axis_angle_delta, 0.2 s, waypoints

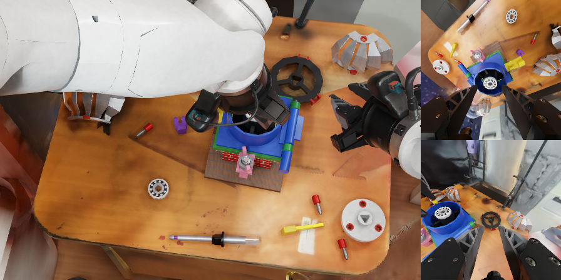R 478 -188 160, 71 34 -62, 48 -87 7, 31. L 464 -49 178, 17 -19 -97, 68 73 -2, 50. Camera 95 19 924, 39 -1 -92, -2 -100 0

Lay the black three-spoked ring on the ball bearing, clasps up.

right position: 1.3 0.0 -0.8; rotation: 0.01 0.70 -0.71 2.9
left rotation: 0.38 -0.66 -0.65 0.1; gripper: 5.0
